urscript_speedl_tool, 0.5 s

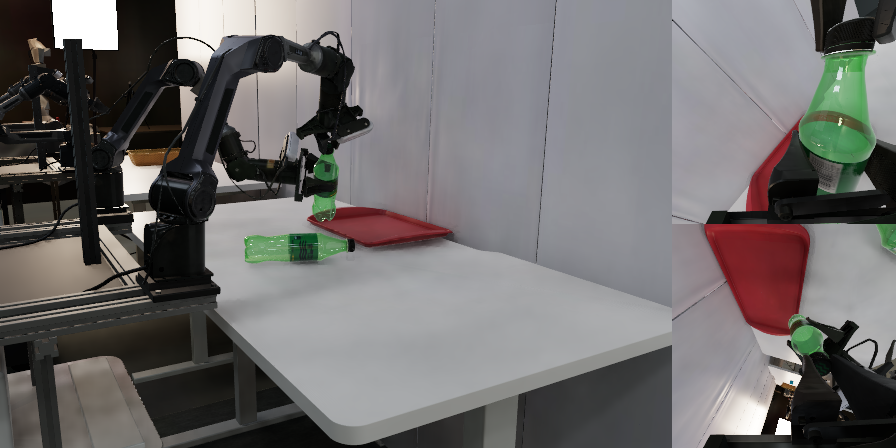R -17 137 1460, -7 79 61, -83 29 -47, 27. L -16 219 1524, 100 9 0, -6 60 -80, 58. Camera 379, 0 22 98, 100 0 0

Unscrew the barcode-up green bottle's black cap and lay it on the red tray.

speedl(in_tool([0.000, 0.000, -0.002, 0.01, 0.03, -1.45]), a=5) # right
rq_move(255) # right
speedl(in_tool([0.001, 0.004, -0.001, -0.01, 0.01, 0.01]), a=5) # left
rq_move(210) # left
